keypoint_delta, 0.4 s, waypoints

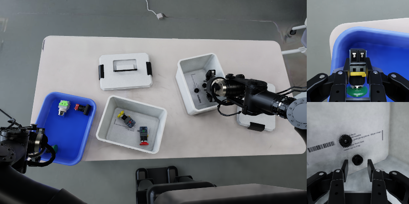R 318 829 346, 4 92 40, -9 -40 91, 38. L -372 822 57, -27 96 1, 5 0 100, 28. Camera 865, 8 95 30, 100 -8 0

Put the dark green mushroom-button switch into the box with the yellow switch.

R517402481473503494495500503 L518452502505500478509502533
